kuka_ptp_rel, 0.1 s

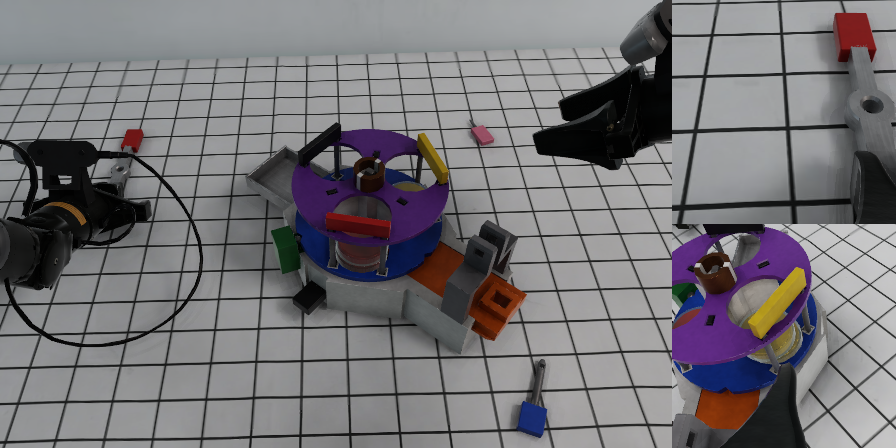R joints -6 108 -80 65 59 -88, 455 -161 192, 38 76 -53, 81 -55 -20, 73. L joints 7 128 -66 18 -26 -10, 547 346 13, 86 -3 -50, -4 -100 -1, 12. Camera 17 48 581, 64 1 -77, -1 -100 -2

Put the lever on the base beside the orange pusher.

R: PTP_REL {A1 1.21, A2 -0.83, A3 0.02, A4 0.26, A5 0.38, A6 3.40}
R: GRIP(73.0)
L: PTP_REL {A1 -0.06, A2 -1.80, A3 0.53, A4 1.24, A5 1.11, A6 -1.28}
L: GRIP(0.0)
